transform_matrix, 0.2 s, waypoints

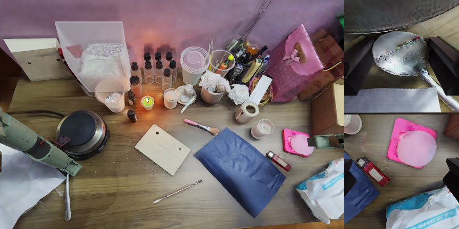R 399 -450 143, 26 0 -97, 2 -100 0, 75. L 392 281 18, -3 3 -100, -55 -84 -1, 50. Camera 268 0 626, 42 -7 -91, -5 -100 5
right matrix: 0.965 0.024 0.261 0.399 0.024 -1.000 0.002 -0.450 0.261 0.004 -0.965 0.143; gripper: 0.075
left matrix: 0.835 -0.550 -0.029 0.392 -0.549 -0.835 0.026 0.281 -0.039 -0.005 -0.999 0.018; gripper: 0.050

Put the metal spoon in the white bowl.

right matrix: 0.964 0.024 0.263 0.401 0.024 -1.000 0.002 -0.451 0.263 0.004 -0.965 0.144
left matrix: 0.862 -0.505 -0.031 0.387 -0.505 -0.863 0.018 0.269 -0.036 0.000 -0.999 0.018; gripper: 0.045
